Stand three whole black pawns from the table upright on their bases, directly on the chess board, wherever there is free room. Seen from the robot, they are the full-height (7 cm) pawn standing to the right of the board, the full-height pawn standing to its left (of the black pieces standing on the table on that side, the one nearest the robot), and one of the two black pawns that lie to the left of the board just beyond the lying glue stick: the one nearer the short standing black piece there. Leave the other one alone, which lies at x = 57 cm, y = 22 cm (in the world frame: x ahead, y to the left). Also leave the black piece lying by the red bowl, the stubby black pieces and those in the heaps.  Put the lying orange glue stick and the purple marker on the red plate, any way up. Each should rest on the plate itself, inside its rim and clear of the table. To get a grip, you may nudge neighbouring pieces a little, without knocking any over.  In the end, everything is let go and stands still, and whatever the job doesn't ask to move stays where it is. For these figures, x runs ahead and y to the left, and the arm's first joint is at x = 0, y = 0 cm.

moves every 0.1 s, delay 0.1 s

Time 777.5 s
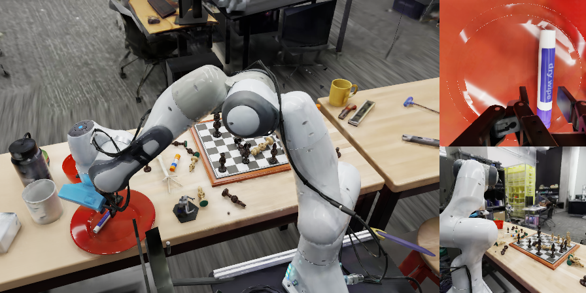C540 R408729442501600501408500538038e514614427

R522466530499496501505
R527473533498496500505
R531481534498495500500
R532486535498495500500
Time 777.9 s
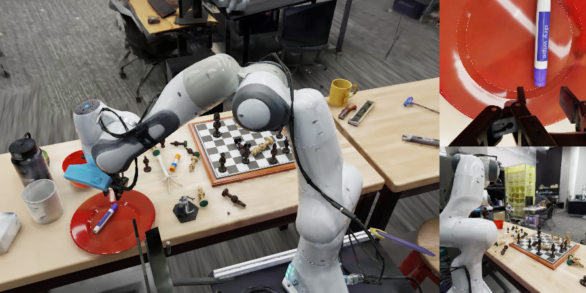C540 R413718453500600501407500536043e521609427

R532489535498495500500
R532491535499495500500
R532492535499495500500
R532494536499495500500
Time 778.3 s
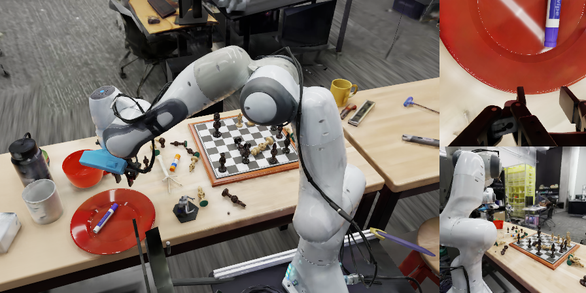C540 R421716465501600501406501533043e526606429

R532495536499495501500
R532496537499495501500
R531497537499495501500
R530498538499495502500
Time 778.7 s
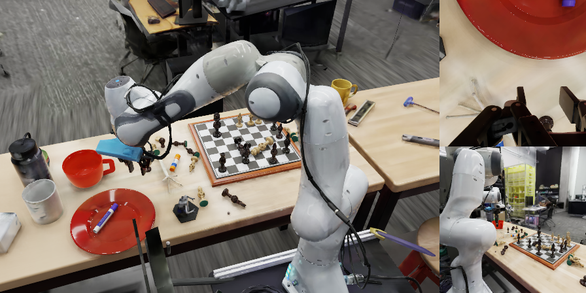C540 R429715475502600501405502530043e530604430

R529499537499495502500
R528500538499495502500
R527500538500495502500
R527501538500495502500
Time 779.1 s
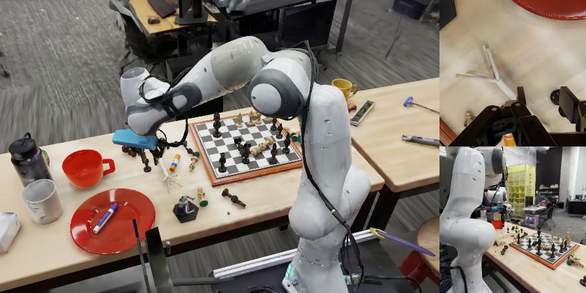C540 R438715486503600500404502526043e533604432

R526501538500495503500
R525502537500495503500
R517501527500496503500
R515502524500496503500
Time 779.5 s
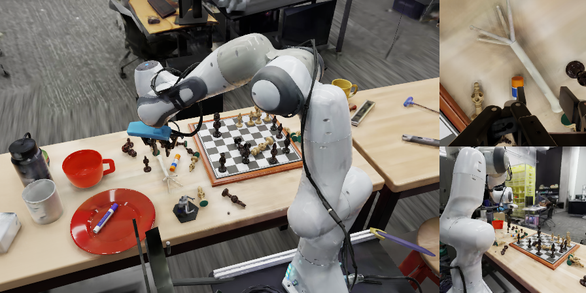C540 R447716499503600500403503523043e535604434

R511503520500496503500
R510504519500496503500
R509505519500497503500
R507506517500498503500
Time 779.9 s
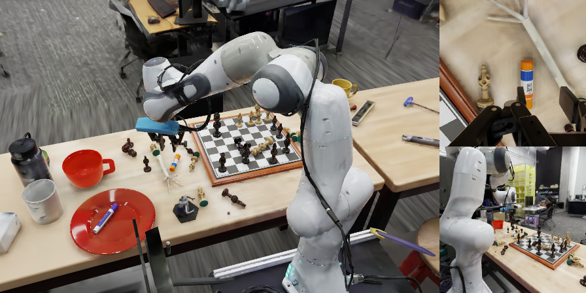C540 R451716503503600499402503521043e536604435

R505507515500498503500
R503507514500498503500
R500507511500498504500
R499509511500498504500
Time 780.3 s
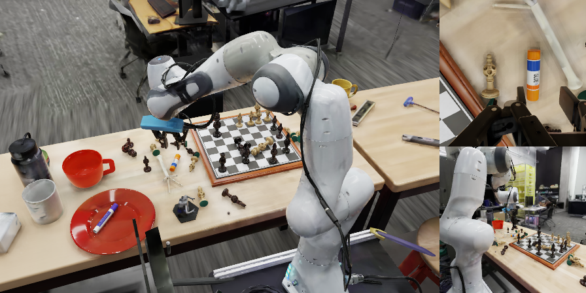C540 R454716506503600499402503520043e537604436

R499510510501499503500
R500512511501499503500
R499511510501499503500
R498509509500498503500
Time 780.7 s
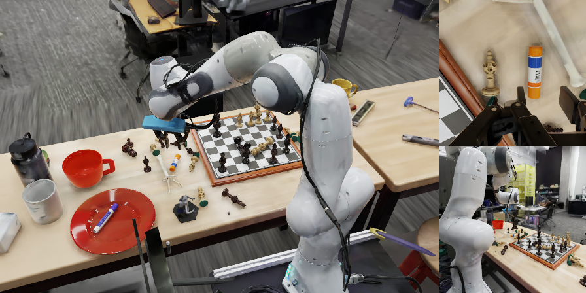C540 R455718508502600499402503521043e537604437

R498507508500498503500
R497505507500498503500
R496504506501499503500
R496504506501499503500
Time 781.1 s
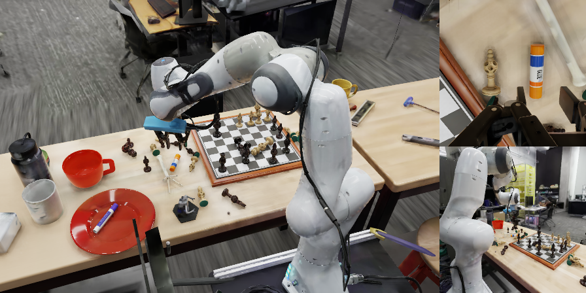C540 R455718508502600499402502520043e537604437

R497504505
R499504503
R499503502
R500501500
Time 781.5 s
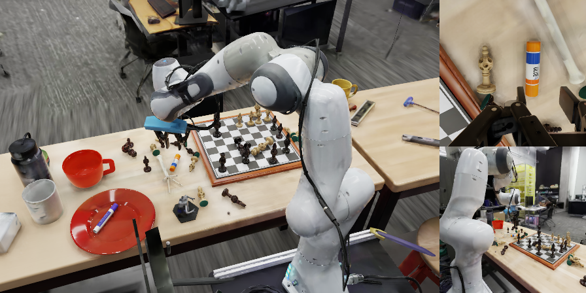C540 R454720510500600500402500519043e537605438

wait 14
R500505498
R501511497
R501520496
R500528496
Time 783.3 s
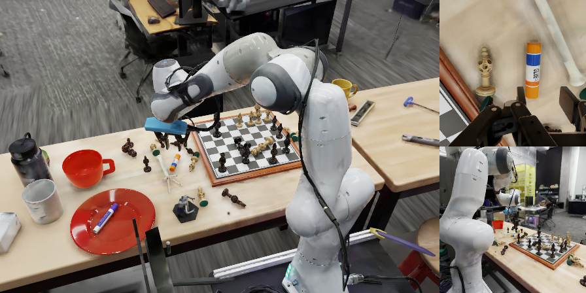C540 R454721509500600500402500519043e536605438

R499524499
R498526501
R497525503
R497523504
